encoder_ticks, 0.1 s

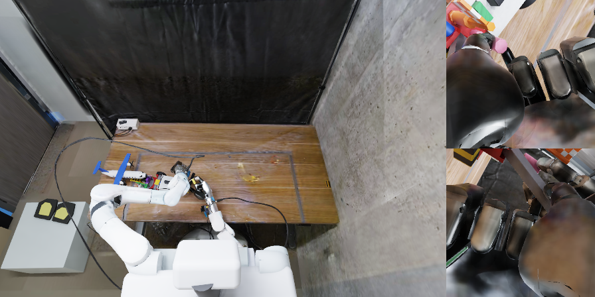R joints -64 -1 -29 -76 -16 34 -23, 472 135 149, 31 94 12, -95 31 6, 11, tips -24 -151 235, -24 -171 237, -7 -144 142, 13 -146 138, 32 -150 128. L joints -29 53 121 -134 55 60 -61, 508 195 135, 1 47 -88, 100 -3 0, 13, tips -30 157 228, -32 179 230, -12 152 144, 5 158 133, 24 162 123. Camera -106 -29 1373, 55 -2 -83, -2 -100 2
1324,2033,1713,1185,1867,2436,1786,11,-24,-151,235,-24,-171,237,-7,-144,142,13,-146,138,32,-150,128,1719,2651,3424,527,2671,2732,1353,13,-30,157,228,-32,179,230,-12,152,144,5,158,133,24,162,123

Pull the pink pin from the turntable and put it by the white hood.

1324,2033,1713,1185,1867,2436,1786,0,-24,-150,235,-24,-171,237,-7,-144,142,13,-146,138,32,-150,128,1718,2650,3425,528,2670,2733,1354,35,-34,148,232,-34,187,232,-12,152,144,5,158,133,24,162,123
